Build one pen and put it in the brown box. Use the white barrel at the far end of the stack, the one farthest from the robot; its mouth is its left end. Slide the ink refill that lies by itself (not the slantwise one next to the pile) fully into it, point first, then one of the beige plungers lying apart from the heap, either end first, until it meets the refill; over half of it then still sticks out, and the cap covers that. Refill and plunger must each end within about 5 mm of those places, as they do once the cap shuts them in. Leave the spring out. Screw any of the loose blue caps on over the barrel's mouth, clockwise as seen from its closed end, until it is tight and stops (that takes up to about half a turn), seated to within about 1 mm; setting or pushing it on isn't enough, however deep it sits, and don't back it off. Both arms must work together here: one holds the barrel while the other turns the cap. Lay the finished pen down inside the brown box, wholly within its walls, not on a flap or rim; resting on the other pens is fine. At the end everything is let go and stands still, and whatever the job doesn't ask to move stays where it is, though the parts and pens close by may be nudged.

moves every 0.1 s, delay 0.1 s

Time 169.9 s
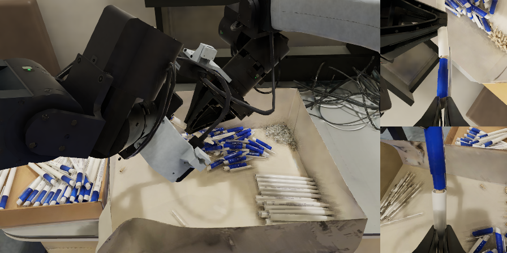C542 R492594352425555463462511592008 L486576347510555583430563467006

R500498500 L499503500
L499503499
L499503499
L499503499
L499503500
L499503500
L499503500
L499503499
L499503500
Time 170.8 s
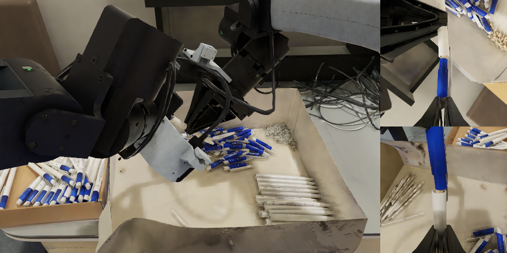C542 R492594352426555462462512592008 L486575347510555583430563467006

L499503500
L499503500
L499503499
L499503499
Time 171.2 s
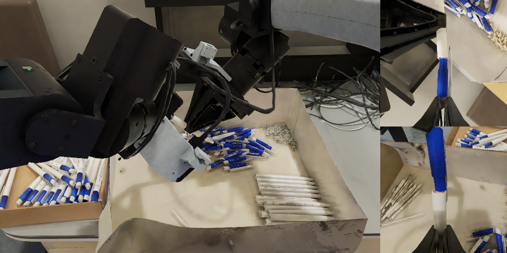C542 R492593352425555463462512592008 L486576347510555583430563467006

L499503500
L499502500
L499502500
R500499500499501500493 L499502500499499499494
R499499500497501501493 L499502500499498498494
R498498499497501501493 L500502500499498497494
R498498499 L500501500499498497494
R499499499498501501493 L500502500499497496494
R498499499 L500502500499497495494
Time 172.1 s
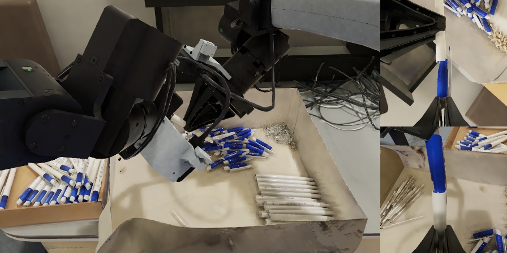C542 R492592352425554462463513592008 L486576347510555583431564467006

R498499499498500502493 L500502499499496494494
R498498499499500503493 L500502499499496493494
R498498499499500503493 L500502499499496493494
R498498499498500503492 L499503499498496494494
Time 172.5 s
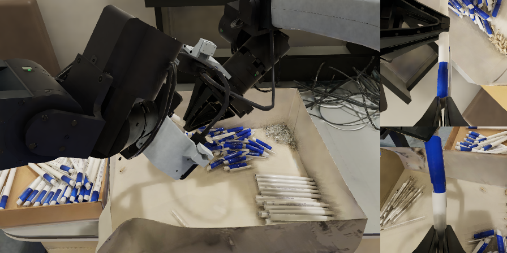C542 R491592352424554462464513592008 L486575347511555583434567465006

R498498498498500503493 L499503499499496495494
R498498498498500503493 L499502499499497497494
R499500499499500502493 L499502500
R500501499 L499502500499499500494
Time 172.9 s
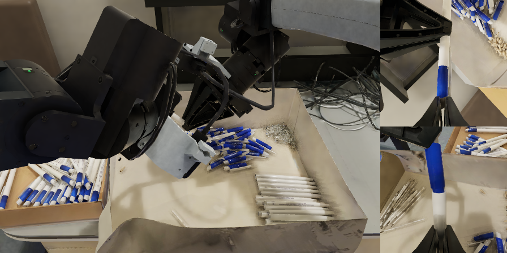C542 R491591352424552462463513592008 L486575347511555583438569463006

L499502500
L499502500
L499502500
L499502500
L499502500
hold
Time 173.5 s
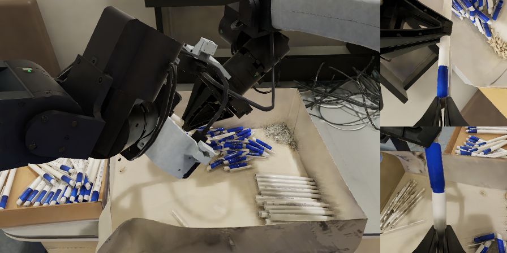C542 R491592352423551462463514592008 L486575347511555583437568463006

hold
hold
hold
hold
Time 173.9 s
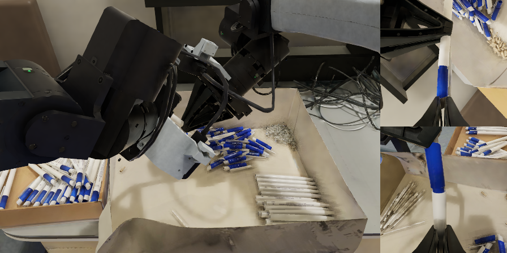C542 R490592352423550461463514592008 L486576347511555583437568462006

L501500500500500500530
L501500500500500500530
L500500500500500500523
hold
